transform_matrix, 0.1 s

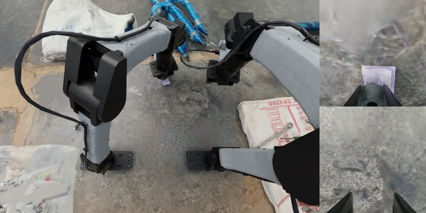R 299 -216 101, 10 -1 -99, -19 -98 -1, 42. L 359 -19 36, 2 0 -100, 32 -95 1, 20. Camera 57 -4 546, 30 0 -95, 0 -100 0
right matrix: 0.977 -0.186 0.104 0.299 -0.186 -0.982 -0.008 -0.216 0.104 -0.012 -0.995 0.101; gripper: 0.042
left matrix: 0.948 0.317 0.017 0.359 0.317 -0.948 -0.003 -0.019 0.015 0.008 -1.000 0.036; gripper: 0.020

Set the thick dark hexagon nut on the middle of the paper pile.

right gripper: 0.043
left matrix: 0.950 0.311 0.006 0.357 0.311 -0.950 -0.012 -0.025 0.002 0.013 -1.000 0.038; gripper: 0.000
